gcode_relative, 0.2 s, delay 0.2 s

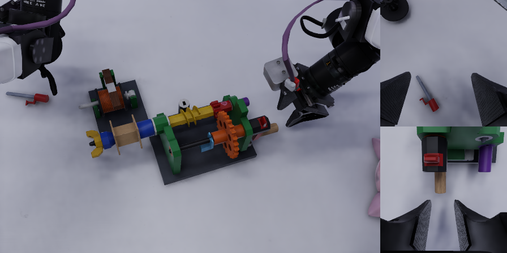R 365 -207 82, -19 61 -77, 95 33 2, 32. L 489 307 121, 62 62 -49, 71 -70 2, 88. Camera 3 12 706, 47 -5 -88, -1 -100 5

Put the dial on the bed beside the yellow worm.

T2 G91 G1 X3.3 Y18.9 Z-5.7 A0.1 B0.1 C2.0 S88.6
